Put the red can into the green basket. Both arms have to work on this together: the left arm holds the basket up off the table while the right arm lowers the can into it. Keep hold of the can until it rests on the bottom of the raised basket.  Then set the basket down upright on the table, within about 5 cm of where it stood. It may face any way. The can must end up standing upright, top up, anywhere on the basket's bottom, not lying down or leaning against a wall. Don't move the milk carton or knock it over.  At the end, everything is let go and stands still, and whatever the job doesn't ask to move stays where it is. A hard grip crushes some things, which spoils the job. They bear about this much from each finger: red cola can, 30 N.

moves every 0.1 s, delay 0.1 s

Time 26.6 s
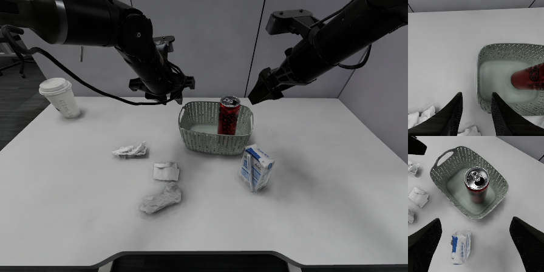C544 R531557338464583543580503560085 L482568352517586549598490484034

L497508496497501504500
L497508496498501503500
L498507497498501503500
L498507497498501503500
L498507497498501503500
L498507497498501503500
L498507497498501503500
L498507497498501503500
L498507497498501503500
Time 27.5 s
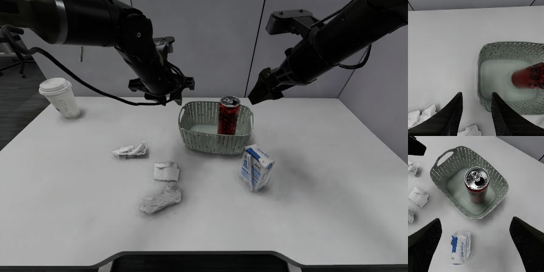C544 R531557338464583543580503560085 L482568351516586548598491484034

L499506498
L499505499
L499505499
L499504500
L499504500
L499504500
L499504500
L499504500
L499503500
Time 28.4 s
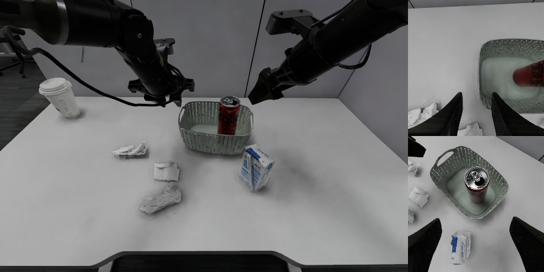C544 R531557338464583543580503560085 L482569351515587547598492484034

L500502500
hold
hold
hold
hold
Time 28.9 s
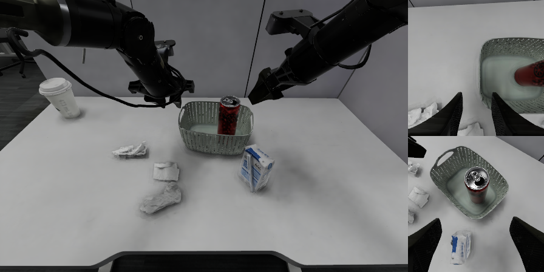C544 R531557338464583543580503560085 L482570351514588546598493484034

hold
hold
hold
hold
hold
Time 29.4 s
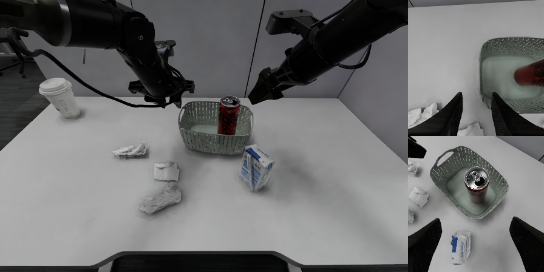C544 R531557338464583543580503560085 L482570350514588546598493484034

hold
hold
hold
hold
hold
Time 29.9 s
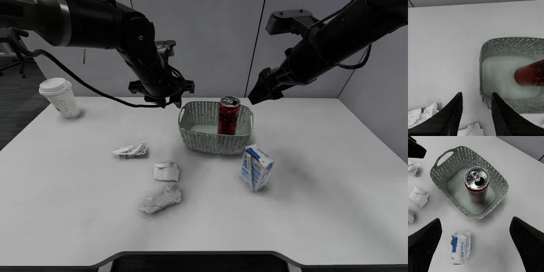C544 R531557338464583543580503560085 L482570350514588546598493484034

done
